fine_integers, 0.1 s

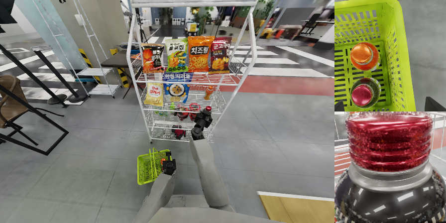R 629 -229 -191, 83 -55 -6, -55 -83 -2, 65. L 402 51 -568, 53 5 -85, 10 -100 1, 61. Base. Camera 159 61 346, 68 0 -73, 0 -100 0
62880,-22950,-19137,19582,-6128,18476,6497,40212,5066,-56832,-29978,-1507,-8572,6126,0,0,0

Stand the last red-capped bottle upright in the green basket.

61606,-23630,-21892,19713,-5935,18292,2472,41055,4512,-55765,-29894,-1300,-8909,6236,-5,1,-4
